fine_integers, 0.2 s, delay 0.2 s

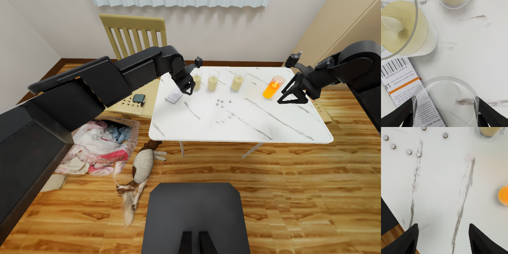R 533 -312 143, 22 32 -92, 82 -57 0, 54. L 663 43 61, 16 -26 -95, -87 -49 -1, 64. Base. Camera 218 24 468, 50 0 -87, 0 -100 0
53314,-31181,14254,-25825,-13508,-5124,5447,66279,4295,6084,25622,-14988,4041,6421,0,0,0

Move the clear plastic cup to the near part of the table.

52948,-30939,13256,-25793,-13608,-4766,5524,64549,2747,6717,25861,-14682,4187,6221,0,0,3
